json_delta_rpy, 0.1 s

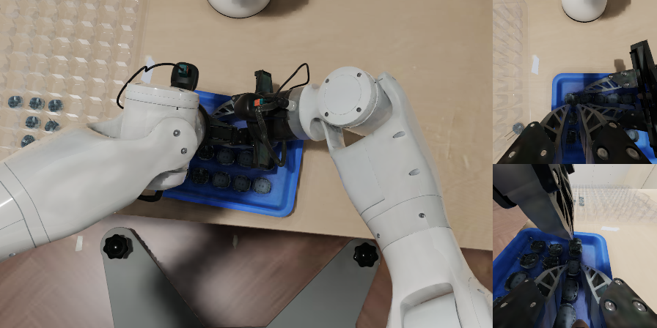R 508 57 18, 0 77 -64, 100 1 0, 25. L 498 94 63, 29 -5 -96, -12 -99 2, 8. Camera 296 19 869, 18 -1 -98, 5 -100 2

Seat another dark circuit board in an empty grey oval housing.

{"right": {"grip": 0.25}, "left": {"position": {"x": -0.3, "y": 0.8, "z": 0.4}, "grip": 0.05}}
